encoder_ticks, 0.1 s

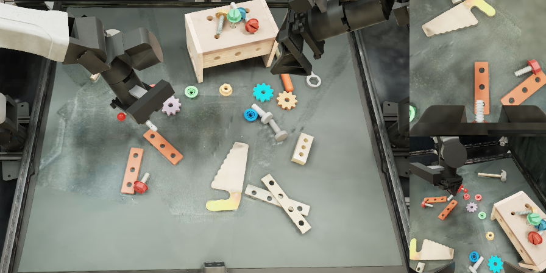R joints 1 74 76 -43 0 0, 74 -128 239, 17 73 -66, 98 -22 1, 74. L joints -4 90 60 -41 23 52, 26 152 65, -33 -37 -87, -71 70 -3, 10. Camera -319 30 758, 40 -2 -92, -1 -100 2
2057,2895,2918,1558,2052,2048,74,2003,3068,2728,1580,2310,2640,10

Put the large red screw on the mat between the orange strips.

2057,2895,2918,1558,2052,2048,74,2018,2934,2622,1610,2307,2638,0
